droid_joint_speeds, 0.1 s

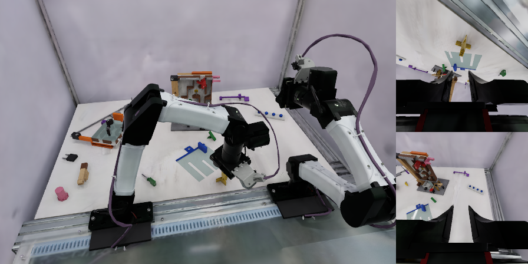R joints 2 22 43 -35 -1 0, 212 -296 276, 97 5 -24, 5 -100 0, 38. L joints -87 108 86 -62 -16 65, 98 -49 108, 27 -7 -96, -46 87 -20, 41. Camera -472 137 727, 76 -14 -63, -17 -98 0

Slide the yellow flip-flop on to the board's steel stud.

[0.00, 0.00, 0.00, 0.00, 0.00, 0.00, 0.57, -0.05, 0.23, 0.27, -0.17, 0.03, 0.14, 0.54]
